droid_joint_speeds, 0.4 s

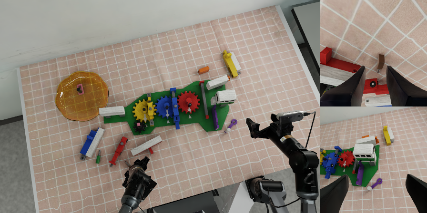R joints -17 49 -46 20 47 -17, 253 -314 261, 72 4 -69, -7 -99 -14, 92. L joints -35 82 -38 16 44 99, 218 193 62, 23 12 -96, -56 83 -3, 33. Camera 167 97 1180, 25 -7 -97, -27 -96 0

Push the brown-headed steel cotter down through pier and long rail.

[-0.02, 0.00, 0.00, 0.02, 0.00, -0.03, 0.10, 0.02, -0.03, 0.06, -0.01, -0.01, 0.18, 0.66]
